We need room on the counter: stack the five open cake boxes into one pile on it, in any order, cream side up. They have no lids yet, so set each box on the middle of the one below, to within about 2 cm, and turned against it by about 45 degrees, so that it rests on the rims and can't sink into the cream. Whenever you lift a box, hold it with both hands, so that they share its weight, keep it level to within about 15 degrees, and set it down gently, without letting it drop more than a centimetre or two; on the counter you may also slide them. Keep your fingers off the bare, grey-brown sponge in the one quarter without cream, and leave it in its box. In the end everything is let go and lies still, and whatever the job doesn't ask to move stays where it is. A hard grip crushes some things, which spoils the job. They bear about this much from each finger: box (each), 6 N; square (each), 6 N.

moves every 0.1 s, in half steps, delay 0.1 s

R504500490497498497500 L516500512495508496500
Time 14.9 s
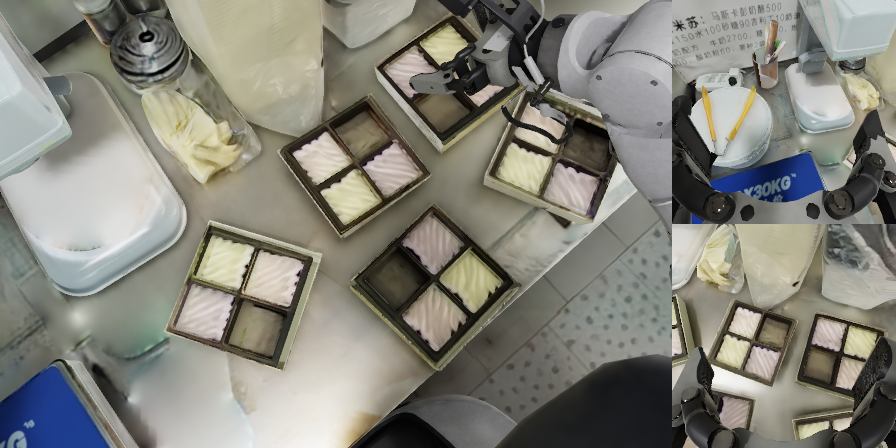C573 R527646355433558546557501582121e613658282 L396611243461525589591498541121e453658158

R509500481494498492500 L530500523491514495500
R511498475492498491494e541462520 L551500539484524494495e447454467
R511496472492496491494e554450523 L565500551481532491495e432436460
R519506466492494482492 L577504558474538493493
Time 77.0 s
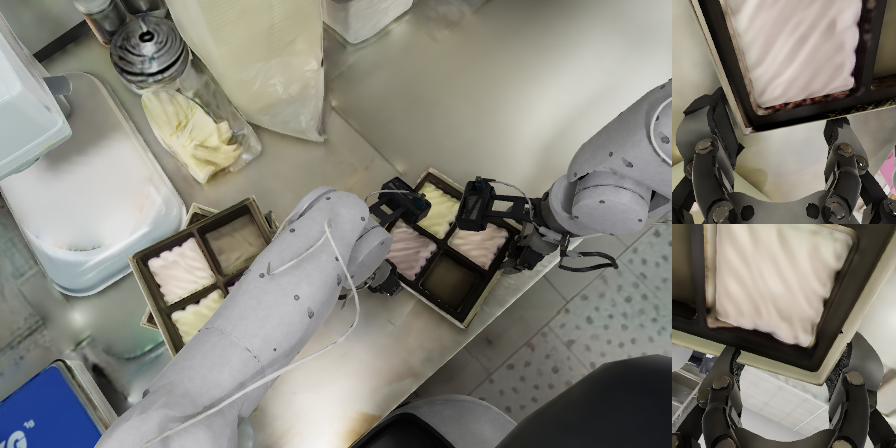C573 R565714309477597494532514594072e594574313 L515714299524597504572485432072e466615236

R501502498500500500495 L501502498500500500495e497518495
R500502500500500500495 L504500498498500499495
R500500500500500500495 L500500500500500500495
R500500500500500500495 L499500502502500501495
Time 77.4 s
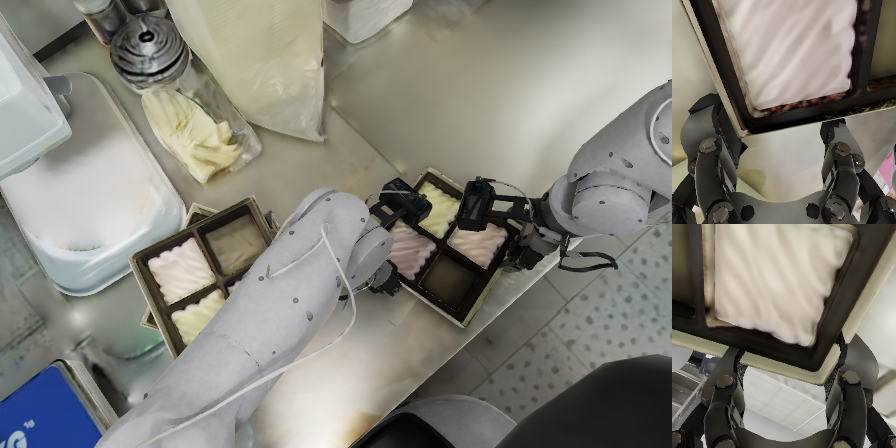C573 R565714309477597494532513594066e595574314 L515714298525597504572484432066e466617235

R500500500500500500495 L500500500500500500495
R498500499500500500495 L501500498500500500495
R498500499500500500495 L503500500500500500495
R498500499500500500495 L503500500500500500495
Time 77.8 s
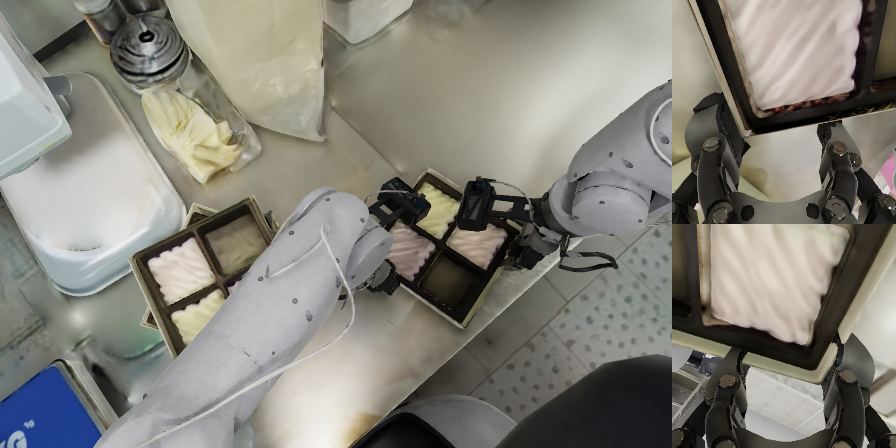C573 R565715310477597494532513594061e595574314 L514714299524597504572485432061e466617235

R498500499500500500495 L504500498
R498500499500500500495 L506500500
R497498497500500500508 L506500500
R497498497 L506500500
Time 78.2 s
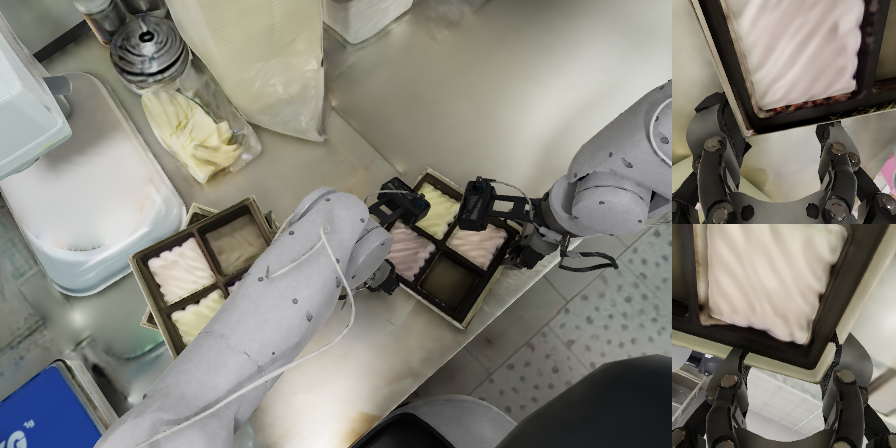C573 R565715310478597494533513594059e594574314 L514715299524597504572485432059e466617235

L503500500
L503500500
L504500501
L506498500
R496498499 L506498500
R496494499 L506494500
R496492499 L506492500
R496486499 L506484502
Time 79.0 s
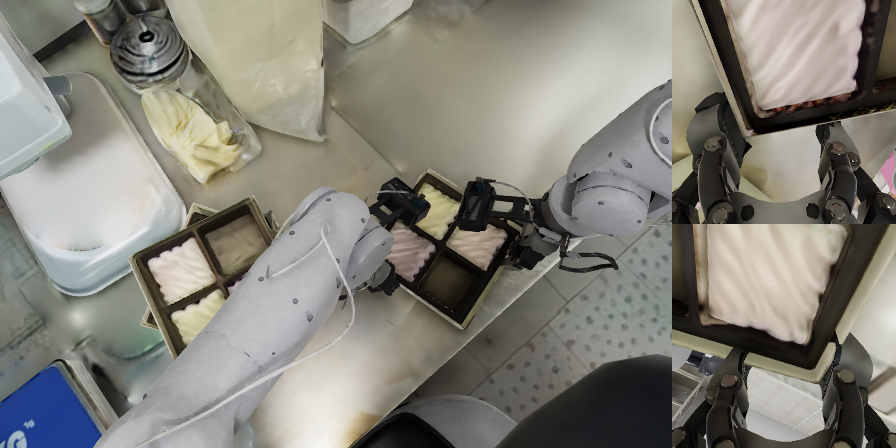C573 R565714309478597494533513594059e594573313 L514714298523597504572485432059e465617235

R497480500 L507476504e491502495
R497478503 L507474504e488502495
R499478502 L511474502
R499486502 L509482502
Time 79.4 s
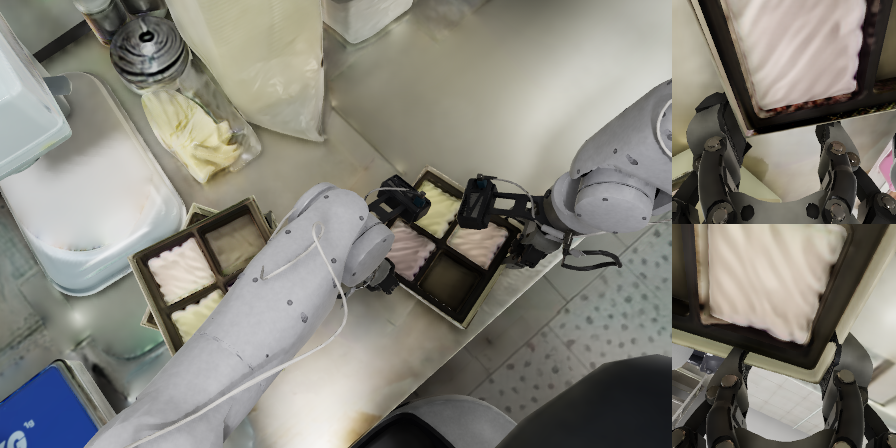C573 R565711309478597494532513594059e594571312 L514711298523597503572485432059e464617235

R499494502 L507490504
L509494502
L509494502
L509494502
L509494502
L509494502
L507494504
L507494504
L507494504
L507494504
L507494504
L507494504
R496486502 L506484502
R493476502 L503472500
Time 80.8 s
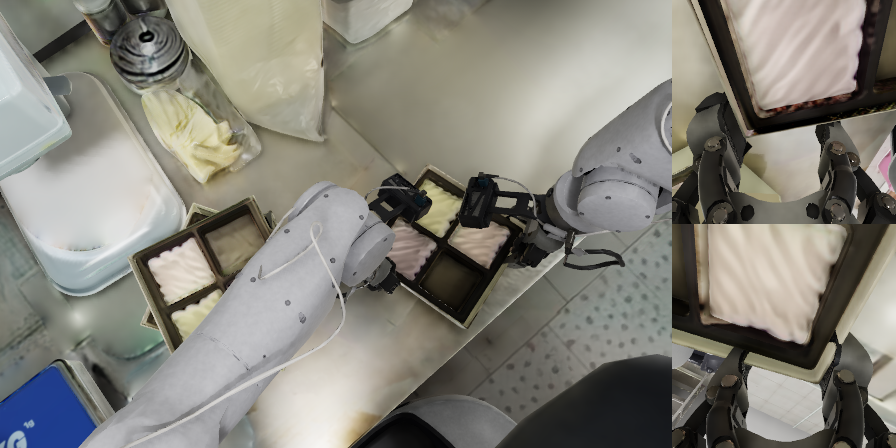C573 R565709309478597494533513594059e594569311 L514710298523597503572485432059e463616234

R487458502500498503500 L498454499501498498500
R485448503500496503500 L497442497
R483432504502496501500 L493426499503496497500
R480422504502496501500 L491418498e462474486
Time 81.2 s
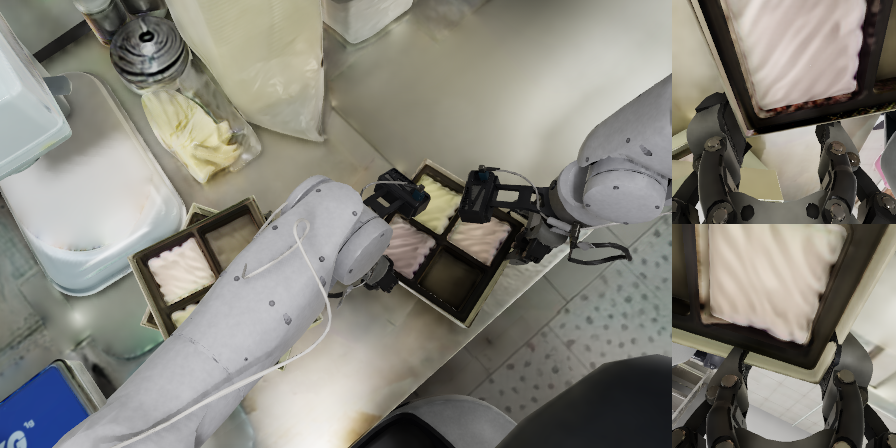C573 R563701309478597493531514594059e594562306 L512702297523597503573485434059e459612233

R478414504502496501500e521436439 L491410498503496497500e463474484
R479412506503494500500e526440433 L491408498503494497500
R470414504503494503500 L483408496503494497500
R463416503503494503500 L476410495503494497500
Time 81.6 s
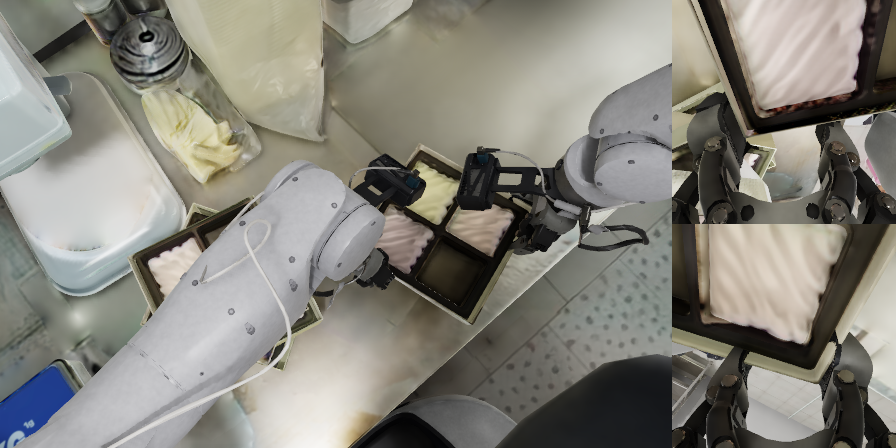C573 R560685309479597492527514595059e596550295 L509686295523597504576484436058e451606230

R448428500502492501500 L462422489503492500500
R436436498502490501500 L449432485503492500500
R421454493502490501500e491488487 L438450480503492500500
R414468492503490503500e485500503 L432462478504490498500
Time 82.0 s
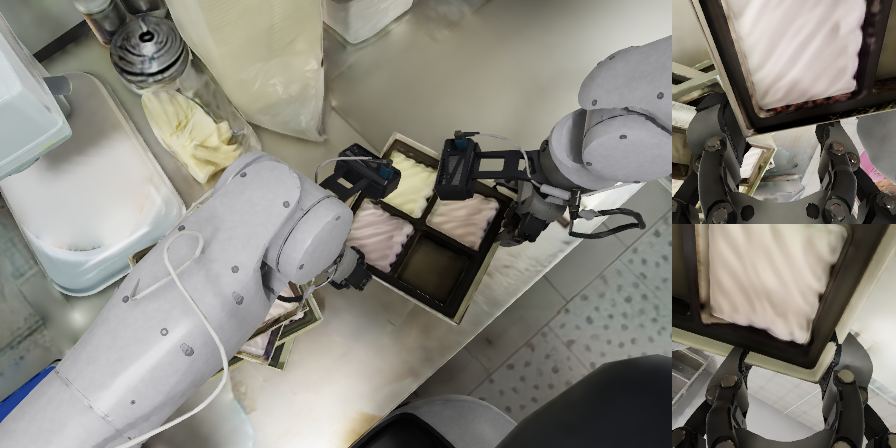C573 R550672307480597491523514596059e594543287 L500673291523597505579485440058e443599224

R410484488502490504500 L427478474501488498500
R410494488500488503500 L427488474501490498500e455476448
R410498488499488502500 L426492476501490498500e461478448
R408500487499490502500 L424492474503490500500
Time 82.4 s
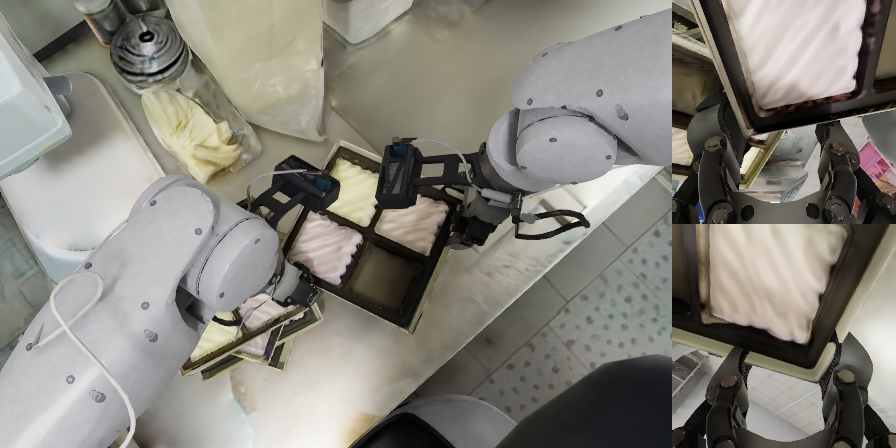C573 R531669305480597490515513598059e587544289 L483670285523597507583484447058e433595213

R408500487502490501500e448518526 L426494476503490500500
R407500488502490501500e449522525 L426494476503490500500
R405498487499490502500 L423494476503490500500
R405498487499490502500 L423496476503490500500
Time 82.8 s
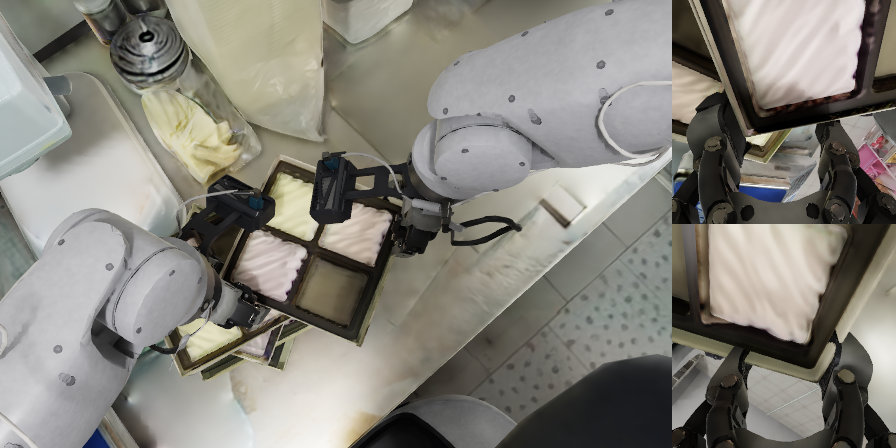C573 R514669302481597489508513599059e576547293 L467670279522597509587485453058e426594202

R405498487500490503500 L424496474501490498500
R407500486500490503500 L424496474501490498500
R411504487500490503500 L430500477503490500500
R418506488500492503500e448530511 L435504481503492500500
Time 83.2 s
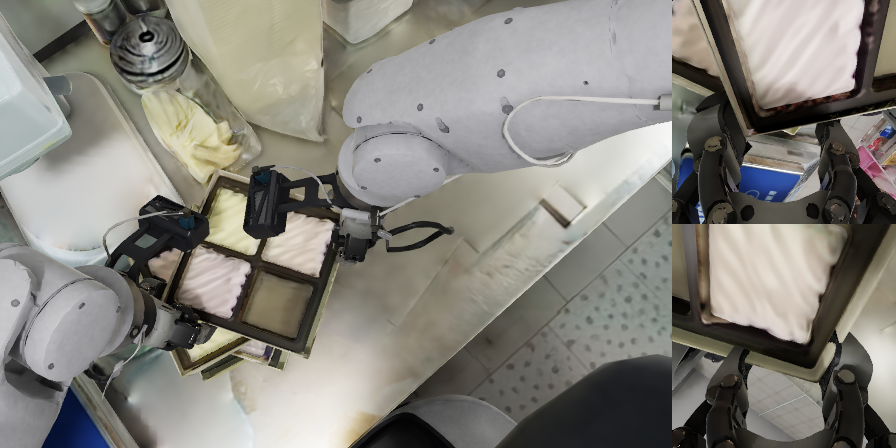C573 R497670300481597488501513599059e564551295 L452670273521597510590485458058e422594193

R435512489e458530512 L451510487
R448516490 L460514492e496492486
R468522494 L480520499e500494497
R483524498 L493520502
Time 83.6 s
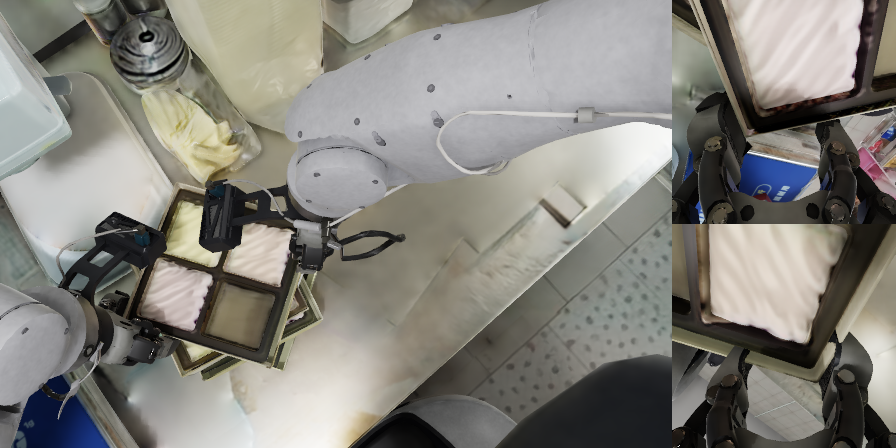C573 R488673298481597487499513599059e557555296 L444673270521597511590485460058e421594188

R492520501 L502516504
R493514502 L505512507
R495506503 L503504508
R495502503 L503500508
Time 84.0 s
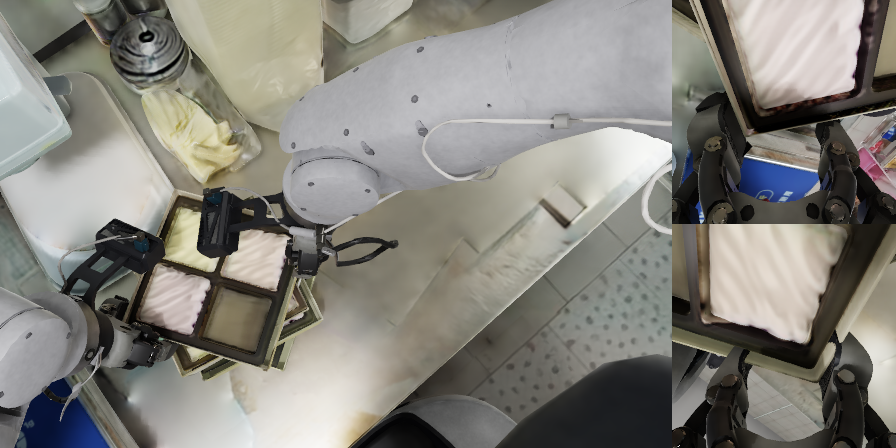C573 R488676297481597487499513599059e555557297 L444676270521597511590485460058e421595188

R495500503 L505498507
R495500503 L505498507
R495500503 L505496507
R495500503 L505496507
R495500503 L505496507
R495500503 L505496507
R495500503 L505496507
R495500503 L505496507
R495500503 L505496507
R495500503 L505496507
R495500503 L505496507
R499500504500500500514 L502496504501498498510
R502498507500500500510 L497496503501498498510
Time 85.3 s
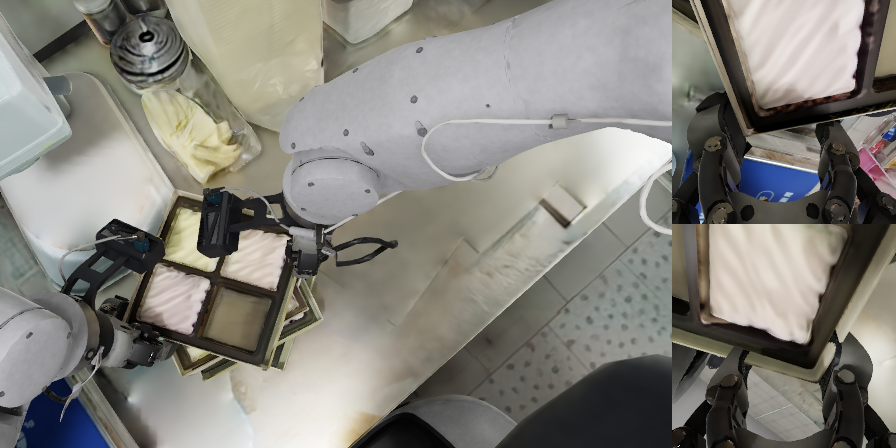C573 R488676297481597487499513599061e555557297 L444676270522597511590484460059e421595188

R508496509500500500516 L490492499502500501519
R514492515500502500510 L483490496500500503513
R517484517501502498508 L480478493500498503510
R516474519 L481470491
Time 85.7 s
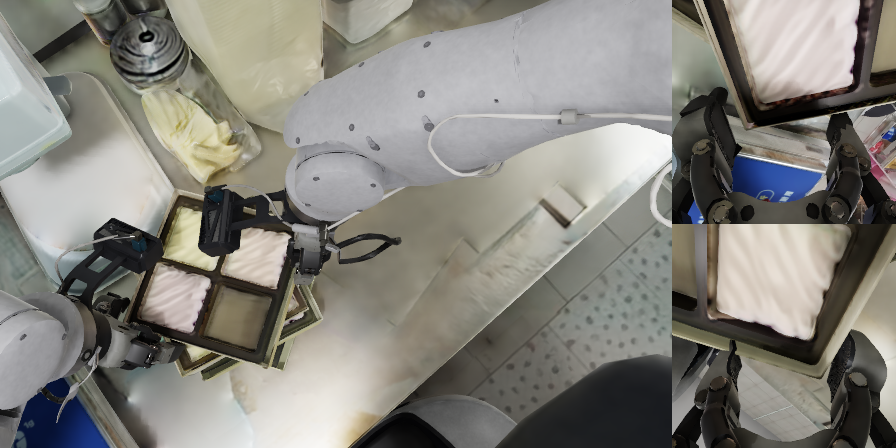C573 R489674297480597486498514599078e557556297 L443675270522597511590484460078e421594187

R519458521503502500505 L476452488502498501505
R525446527 L472442484
R534440534501502498509 L463436479502498501509
R537440540501502498507 L458436472502498501507
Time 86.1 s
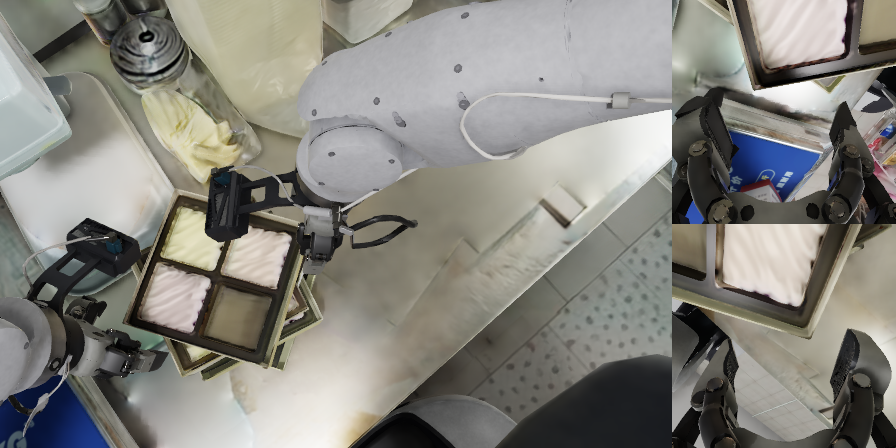C573 R492666300481597486497514599084e563552295 L440666267522597511590484460084e420591183

R535454539502504501508e556488506 L458452472500498503509e499466467
R532470536502504501505e549496508 L463466476500498503506e501468474
R521486521 L476486485
R511496512 L485496493
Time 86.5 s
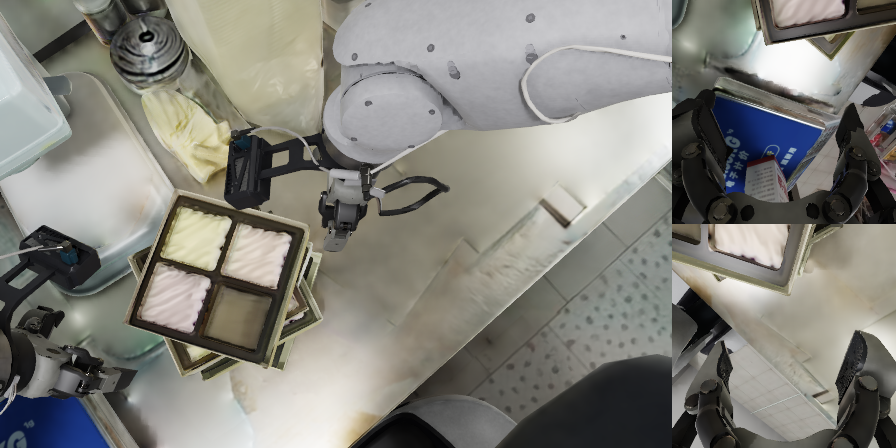C573 R498657306480597486498514599093e572549295 L434658262522597512590484460094e420586178

R506502508 L493500496
R506504508 L493500496
R506504508 L494500498
R506504508 L494500498
R503502505 L494500498
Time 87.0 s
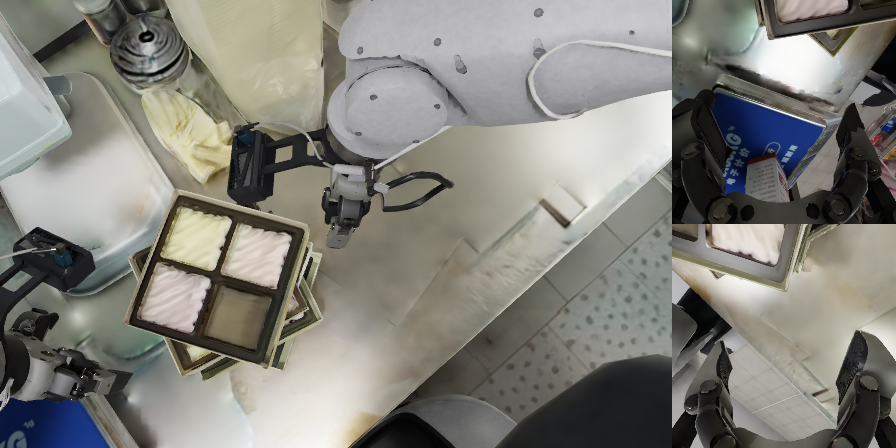C573 R499657306480597486498514599093e573549296 L433657262522597512590485460094e420585177

R502500504 L496500499
hold
hold
hold
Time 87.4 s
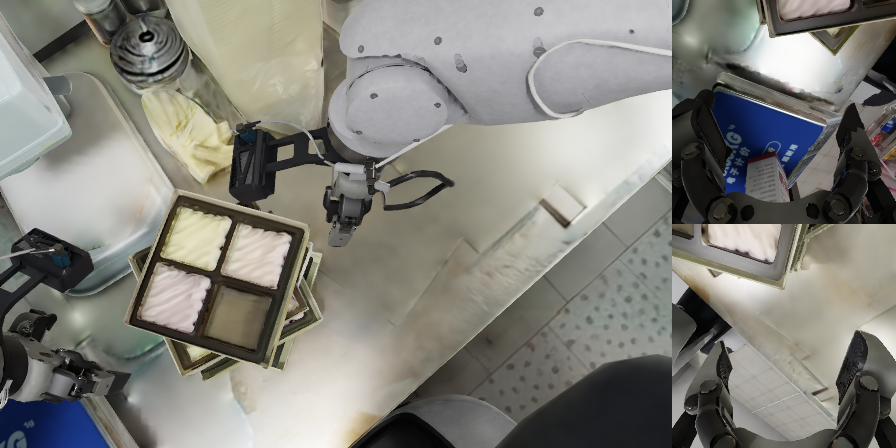C573 R499657307480597487499513599093e573549296 L433657262521597512591485460094e420585177

hold
hold
hold
hold
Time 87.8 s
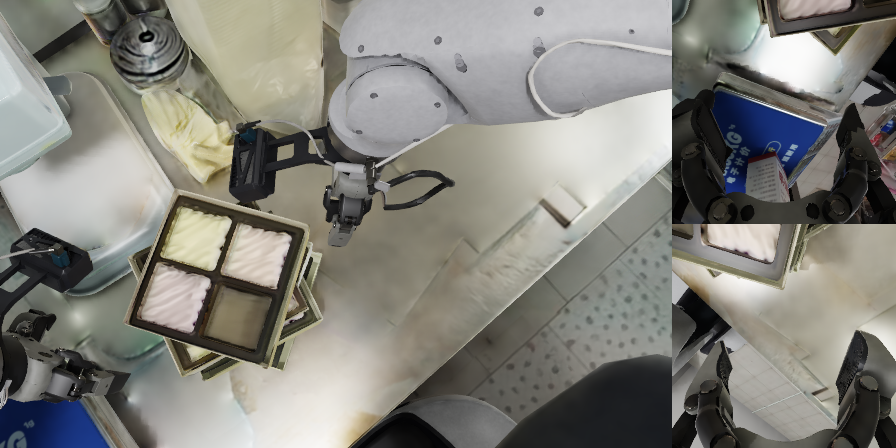C573 R499657307480597487499513599093e573549296 L433657262521597512591485461094e420585177

hold
hold
hold
hold
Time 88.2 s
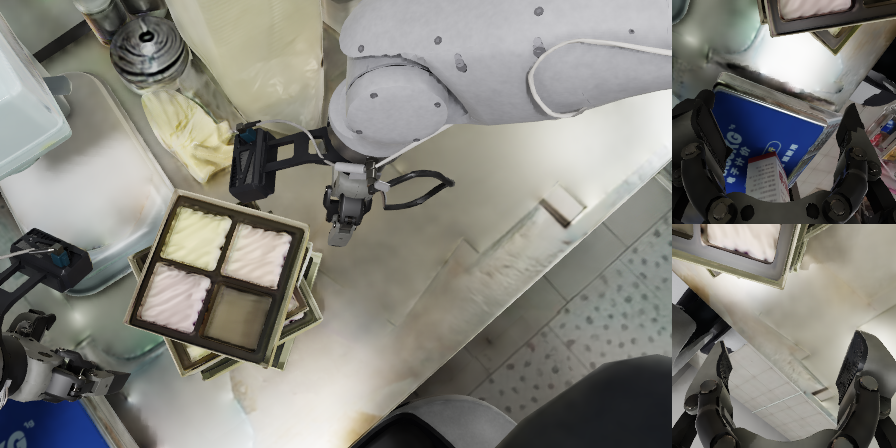C573 R499657307480597487499513599093e573549296 L433657262521597512591485461094e420585177

hold
hold
hold
hold
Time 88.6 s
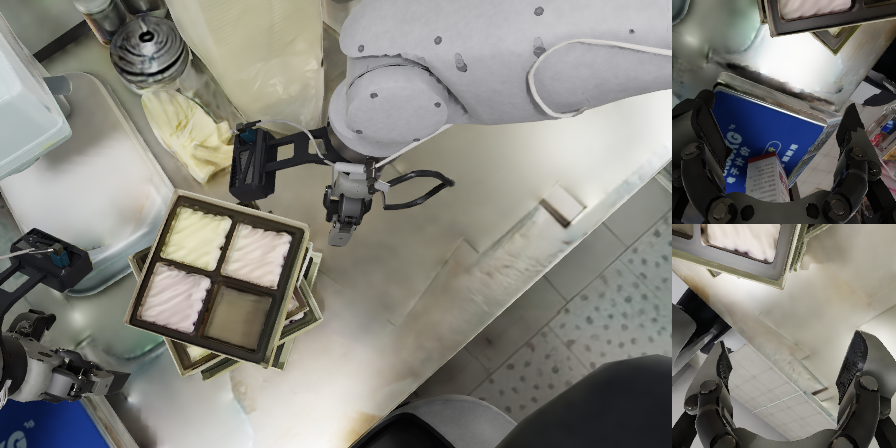C573 R499657307480597487499513599093e573549296 L433657262521597512591485461094e420585177

done
